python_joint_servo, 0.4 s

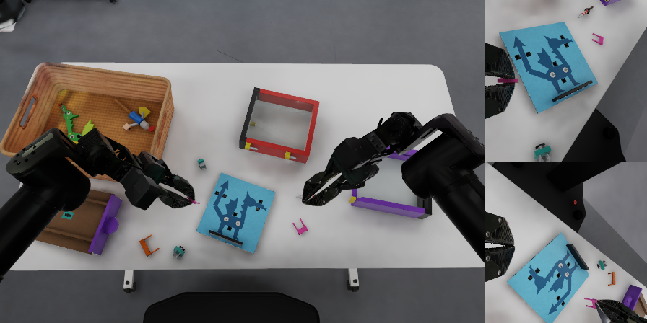R joints -39 -49 46 -89 -7 -6 88, 373 -161 120, -33 56 -76, 86 51 1, 0. L joints -28 43 -40 -92 -13 -23 -75, 381 109 74, -12 -58 -81, -71 62 -34, 5. Camera 146 -6 872, 39 -1 -92, 2 -100 2
right.servo_j([-0.676, -0.858, 0.801, -1.559, -0.128, -0.104, 1.539])
right.gripper.move(0.000)
left.servo_j([-0.496, 0.750, -0.693, -1.598, -0.223, -0.410, -1.306])
left.gripper.move(0.005)

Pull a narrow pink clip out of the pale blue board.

right.servo_j([-0.691, -1.001, 0.816, -1.570, -0.235, -0.192, 1.550])
left.servo_j([-0.490, 0.792, -0.682, -1.493, -0.215, -0.673, -1.244])
left.gripper.move(0.000)
